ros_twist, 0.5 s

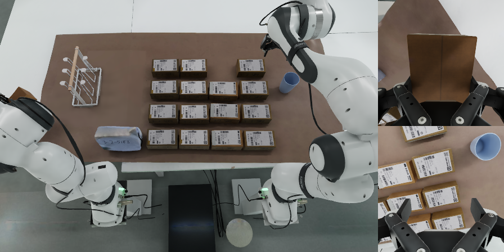R 489 -347 317, -1 0 -100, -25 -97 0, 88. L 343 795 185, 2 -30 -95, 61 76 -23, 85. Camera -140 10 1135, 37 1 -93, -1 -100 -1

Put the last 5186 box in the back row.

right_twist: {linear: {x: 0.000, y: 0.000, z: 0.000}, angular: {x: 0.00, y: 0.00, z: 0.00}}
right_gripper: {position: 0.088}
left_twist: {linear: {x: 0.006, y: -0.089, z: 0.088}, angular: {x: -0.19, y: -0.12, z: -0.23}}
left_gripper: {position: 0.045}
